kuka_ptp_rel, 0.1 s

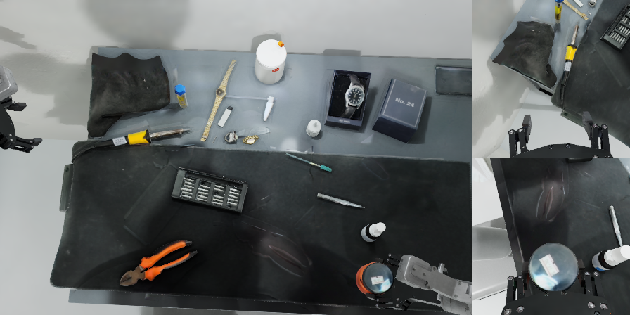R joints 37 116 -81 -122 48 -16 43, 209 -279 104, 19 69 -70, 96 -27 -1, 61. L joints -98 76 100 -76 -42 22 -71, 460 393 202, 29 -50 -82, -87 -50 0, 70. Camera 142 -10 1208, 26 1 -97, 4 -100 0

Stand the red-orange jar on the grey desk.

R: PTP_REL {A1 0.70, A2 -0.37, A3 2.09, A4 -1.31, A5 1.56, A6 3.37, A7 -0.19}
R: GRIP(49.7)
L: GRIP(70.6)
